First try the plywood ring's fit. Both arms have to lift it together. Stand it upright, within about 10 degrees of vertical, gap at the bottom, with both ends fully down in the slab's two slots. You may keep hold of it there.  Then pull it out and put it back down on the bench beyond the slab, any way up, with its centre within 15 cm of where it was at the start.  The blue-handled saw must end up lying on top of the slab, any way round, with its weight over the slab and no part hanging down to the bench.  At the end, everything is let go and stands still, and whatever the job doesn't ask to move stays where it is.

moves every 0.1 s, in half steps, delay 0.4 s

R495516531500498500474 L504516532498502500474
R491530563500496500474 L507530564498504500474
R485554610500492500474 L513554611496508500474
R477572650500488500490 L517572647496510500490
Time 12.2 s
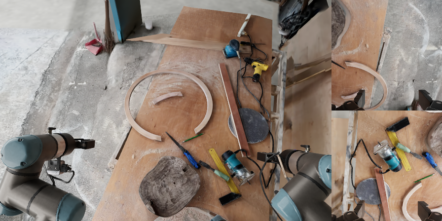C558 R600687315503589546400499510087 L417683329503588547400499508087

R472586678500486500487 L520588677494512501485
R468596695500486500500 L520596693494512501500
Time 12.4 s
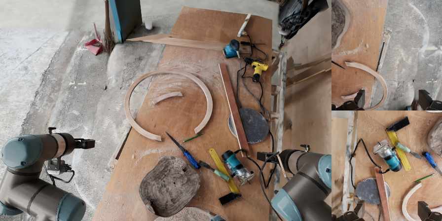C558 R600687317503589546400499509087 L418684331504588547400499509087

R465600705500486500500 L521600703494512501500
R464602710500484498500 L522602709494514501500
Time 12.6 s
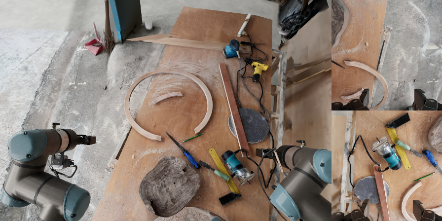C558 R599691324502589546400499507061 L418688338504589546401499510062

R464602712500484498500 L522604711494514501500
R464602713500484498500 L522606713494514501500
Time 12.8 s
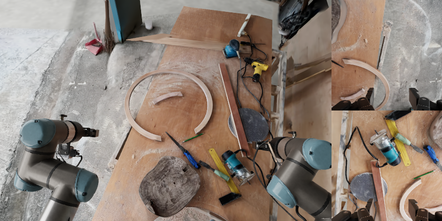C558 R598696335501589546400499504061 L420693349505589545401499513061

R464604713500484498500 L522606713494514501500
R464604713500484500500 L522606713494514503500
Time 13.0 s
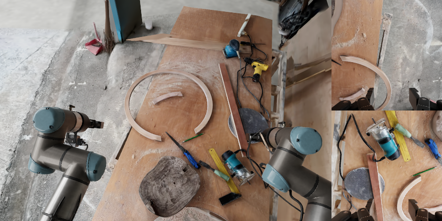C558 R596702347499589546400499501061 L421699361506590543401499516061

R464604713500484500500 L522606713494514503500
R466604713500484500500 L522606713494514503500
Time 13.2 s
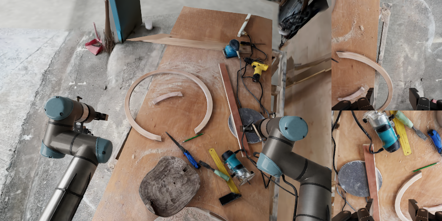C558 R594708360498589545400499498061 L423705374507591542402499519061

R466604713500484500500 L522606713494514501500
R466604713500484498500 L522606713494514501500
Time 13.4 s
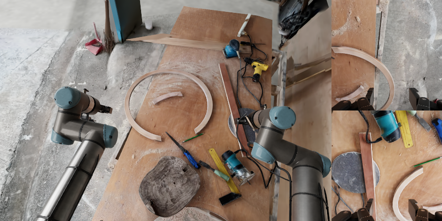C558 R592714373497589545400499494061 L424711387508591540402499521061

R466604713500484498500 L522608711494514501500
R466604713500484498500 L522608711492512501500
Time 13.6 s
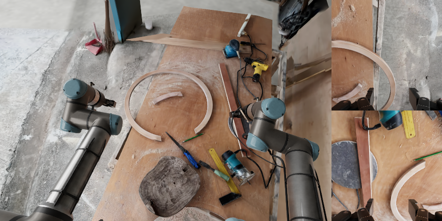C558 R590719382495589545400499492061 L425716396509592539403499524061

R466606713500484498500 L524610709492512501500
R466608711500484500500 L524610709492512501500
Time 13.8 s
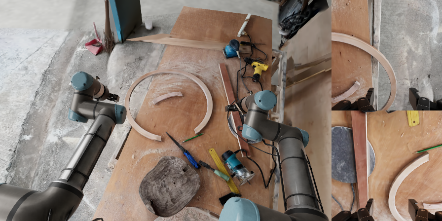C558 R588726398494589545401499487061 L427724412510592537404499527061

R465616707500486500500 L524618705494512501500
R465622701498486500500 L525626698494512501500
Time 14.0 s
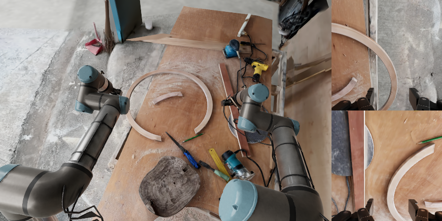C558 R586733411492589544401500484061 L428730425511593536405499530061

R466634681498488500500 L524640674494510501500
R468642663498490500500 L524650652496510500500
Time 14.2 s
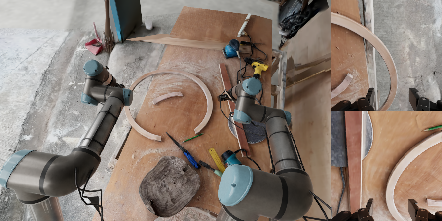C558 R584739424491589544402500481061 L430736438511593534405499532061

R473642630500494500500 L521650616496506500500
R476640603 L520648588
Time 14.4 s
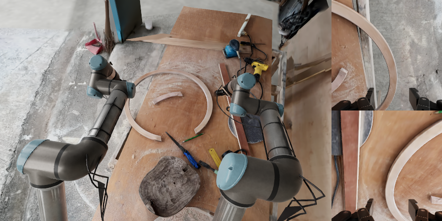C558 R582745437490589544402500478061 L431743451512594533406500535061

R481622577 L517628560
R485604558 L515612545
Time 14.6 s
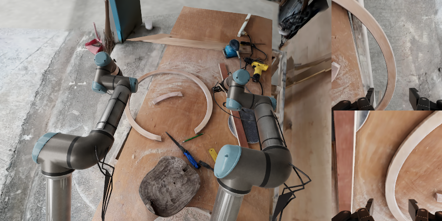C558 R581751445489589543403500476061 L433749459512594532407500536061

R488574540 L511578529
R493546523 L508550517
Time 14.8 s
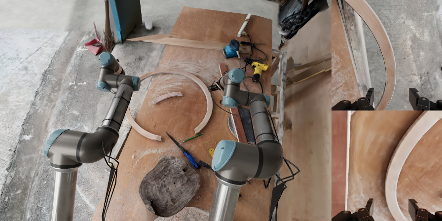C558 R579760454488590543403500475061 L434758467513594531407500538061

R495526513 L505528509
R499514506 L503514506
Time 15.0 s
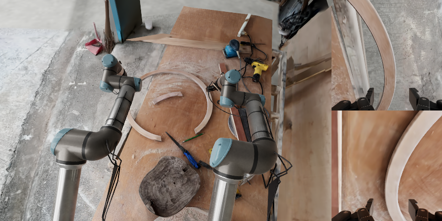C558 R578769460488589543403500474061 L435768471513595530408500538061

R498508504 L502508504
R500504502 L502504502
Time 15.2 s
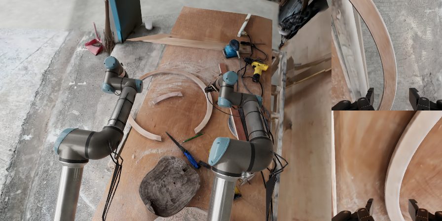C558 R577773462488589543403500474061 L436773473513595530408500538061

hold
hold
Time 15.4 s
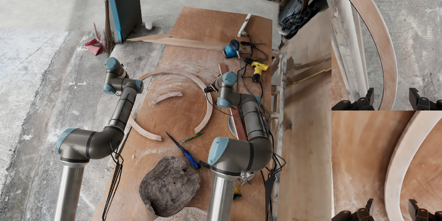C558 R577774463488589543403500474061 L436774473513595530408500538061

hold
hold
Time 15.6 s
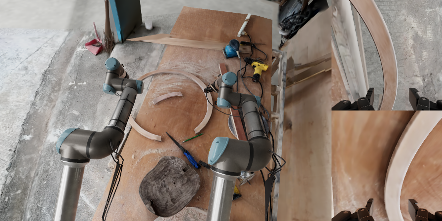C558 R577775463488589543403500474061 L436774473513595530408500538061

hold
R497514508500500500493 L500514504502500500493
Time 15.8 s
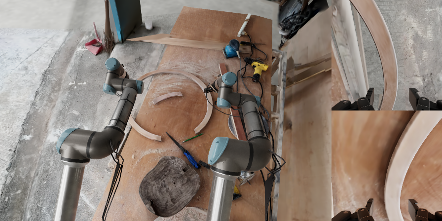C558 R577775463488589543403500474061 L436774474513595530408500538061

R494526515500500500493 L503530508502500500493
R491542525500500500493 L504548514502500500493
R487552530 L506560517
R488556532 L506562519
R489556529 L506560519
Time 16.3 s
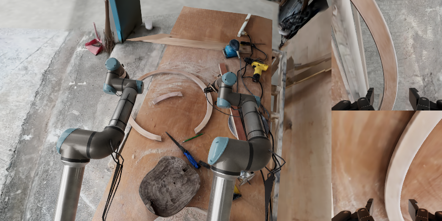C558 R577775463488589543403500474061 L436775474513594530408500538061

R491550525 L506550517
R494542519 L506542513
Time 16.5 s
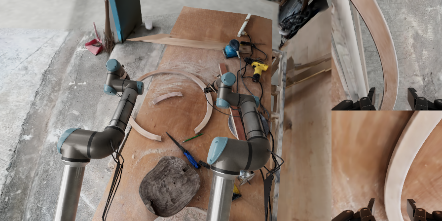C558 R576778465488589543403500474055 L436777474513594531408500538056

R495530513 L503530510
R497520508 L503520506
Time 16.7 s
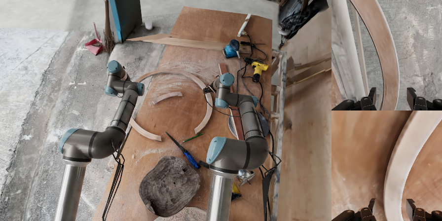C558 R575782467488589543403500474055 L437782476513594531408500538054

R498512504 L500512504
R498508502 L500506502
